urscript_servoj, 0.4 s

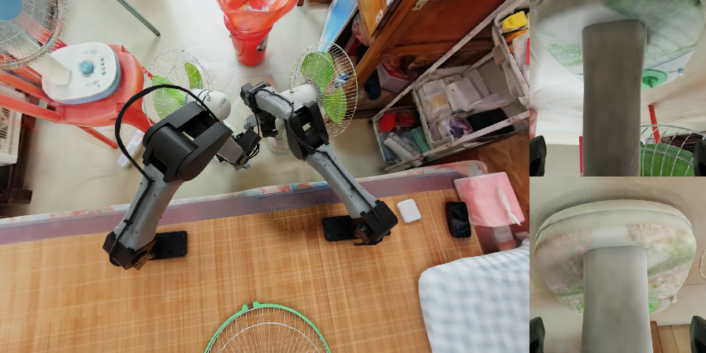R joints 29 185 155 -68 21 -59, 455 -110 139, 5 -38 -93, 100 1 5, 92. L joints -43 151 71 6 -39 116, 370 95 166, 59 31 -74, -45 89 1, 93. Camera 61 0 901, 20 -7 -98, -9 -99 5
servoj([0.5139, 3.2339, 2.6996, -1.1953, 0.3594, -1.0242]) # right
rq_move(17) # right
servoj([-0.7564, 2.6286, 1.2352, 0.1071, -0.6885, 2.0216]) # left
rq_move(13) # left

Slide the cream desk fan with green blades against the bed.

servoj([0.5056, 3.1855, 2.6034, -1.1595, 0.3919, -1.0452]) # right
servoj([-0.7095, 2.6527, 1.3182, 0.0104, -0.6275, 2.0108]) # left
rq_move(16) # left
